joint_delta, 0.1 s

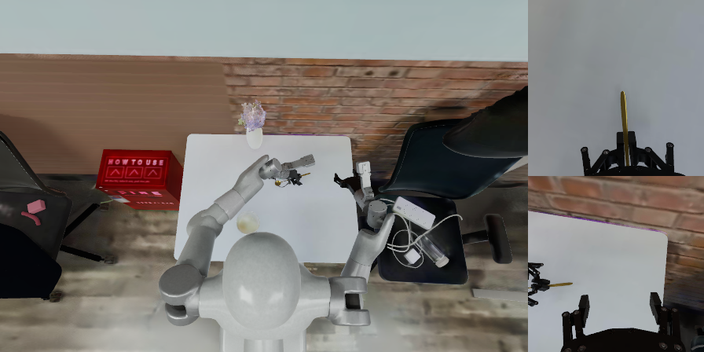R joints -5 13 25 -117 -15 54 53, 463 -325 166, 78 21 -58, 26 -96 0, 71. L joints -50 -4 61 -49 -12 40 -36, 500 -146 25, 19 -55 -82, -94 -33 1, 5. Camera 47 7 1317, 33 1 -94, 2 -100 0

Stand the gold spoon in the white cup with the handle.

L537605475326473500465495
